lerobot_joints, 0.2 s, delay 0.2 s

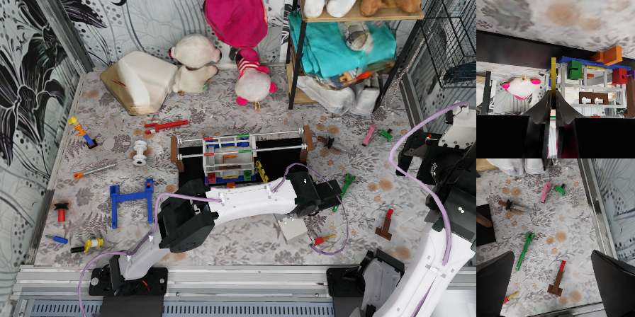R joints -34 45 69 -57 -20 -12, 203 -379 313, 85 -15 -50, -17 -98 0, 89. L joints -73 130 110 -72 -27 83, 236 -68 91, 44 19 -88, -41 91 -1, 5. Camera -157 -10 963, 49 3 -87, 1 -100 -3
{"right_j1.pos": -34.3, "right_j2.pos": 44.5, "right_j3.pos": 69.2, "right_j4.pos": -57.2, "right_j5.pos": -20.4, "right_j6.pos": -12.4, "right_grip.pos": 99, "left_j1.pos": -72.8, "left_j2.pos": 129.7, "left_j3.pos": 110.3, "left_j4.pos": -72.1, "left_j5.pos": -27.4, "left_j6.pos": 82.8, "left_grip.pos": 5}

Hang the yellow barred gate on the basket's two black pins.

{"right_j1.pos": -34.3, "right_j2.pos": 44.5, "right_j3.pos": 69.2, "right_j4.pos": -57.2, "right_j5.pos": -20.4, "right_j6.pos": -12.4, "right_grip.pos": 100, "left_j1.pos": -73.0, "left_j2.pos": 132.3, "left_j3.pos": 115.2, "left_j4.pos": -75.9, "left_j5.pos": -27.8, "left_j6.pos": 82.6, "left_grip.pos": 0}
